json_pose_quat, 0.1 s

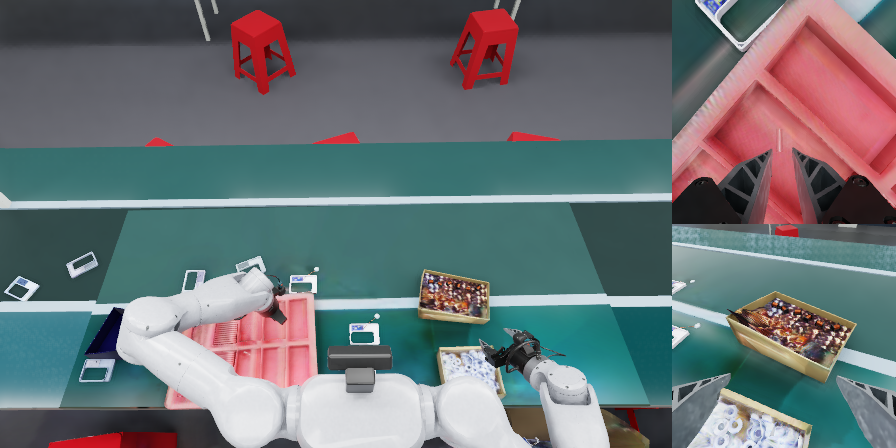R 244 -396 171, 74 31 -60, 37 -93 -3, 82. L 358 249 51, 10 -9 -99, -68 -74 0, 15. Camera -143 29 1316, 56 1 -83, 0 -100 -2
{"right": {"position": [0.244, -0.396, 0.171], "rotation": [0.098, -0.879, -0.160, -0.439], "gripper": 0.082}, "left": {"position": [0.358, 0.249, 0.051], "rotation": [0.024, 0.930, -0.362, 0.066], "gripper": 0.015}}

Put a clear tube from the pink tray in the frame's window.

{"left": {"position": [0.361, 0.250, 0.041], "rotation": [0.023, 0.939, -0.338, 0.066]}}
